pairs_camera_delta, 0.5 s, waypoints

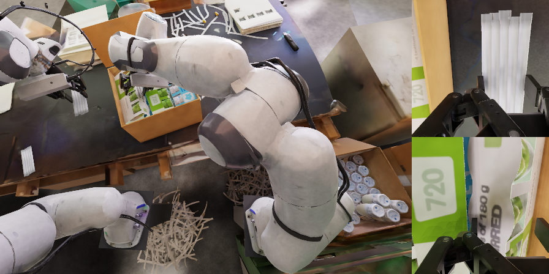R -314 -193 768, -47 49 74, -80 12 -59, 70. L -503 -156 679, 4 35 93, -93 37 -10, 51. Camera 825, -4 -35 -94

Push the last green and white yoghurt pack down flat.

R: position x=-13 y=+10 z=+31 rotation rx=+2.4 ry=+6.3 rz=-2.7 grip=+1 | L: position x=+0 y=+0 z=+0 rotation rx=+0.0 ry=+0.0 rz=+0.1 grip=-12
